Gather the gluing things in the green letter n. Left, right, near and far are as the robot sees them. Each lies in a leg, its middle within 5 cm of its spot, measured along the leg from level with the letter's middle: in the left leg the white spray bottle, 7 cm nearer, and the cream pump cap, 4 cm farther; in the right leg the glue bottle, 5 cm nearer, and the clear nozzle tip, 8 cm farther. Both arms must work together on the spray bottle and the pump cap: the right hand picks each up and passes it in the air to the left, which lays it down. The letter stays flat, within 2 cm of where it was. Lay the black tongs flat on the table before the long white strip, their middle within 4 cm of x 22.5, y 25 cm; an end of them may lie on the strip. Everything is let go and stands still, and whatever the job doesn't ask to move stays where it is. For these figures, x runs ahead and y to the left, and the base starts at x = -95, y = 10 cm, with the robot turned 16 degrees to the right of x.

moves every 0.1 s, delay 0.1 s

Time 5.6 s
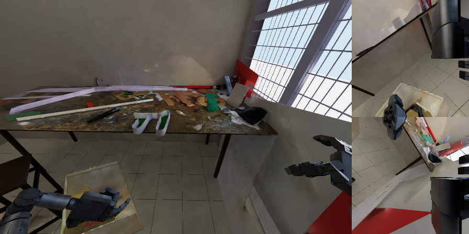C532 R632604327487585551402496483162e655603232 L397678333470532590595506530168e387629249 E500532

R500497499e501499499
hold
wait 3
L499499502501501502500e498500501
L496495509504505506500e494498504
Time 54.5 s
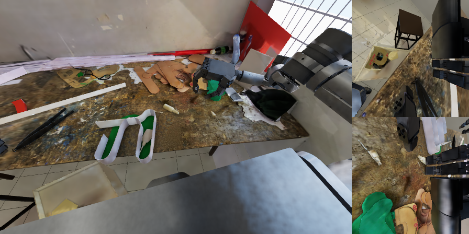C552 R536605373476597493550506413050e580549324 L310616298492599493400492504083e333556202 E486552

B511493478
B511494478
B511494478
B508495484
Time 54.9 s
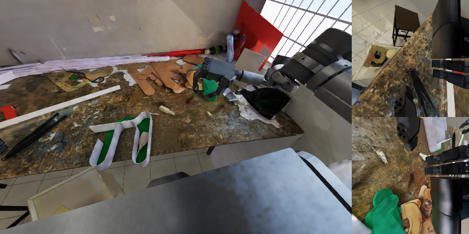C553 R538605372476597493549506413050e581549322 L311617297492599493400492505083e333557201 E486552

B506496489
B503498494
hold
hold
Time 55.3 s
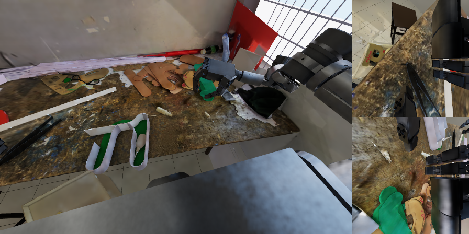C552 R539603374476597493549506413050e583547324 L313614299492599493400492505083e335555203 E486552

hold
hold
L502502513500502500500e499508507
L505505538500505500500e499523521
L506506543501505500500e500526524
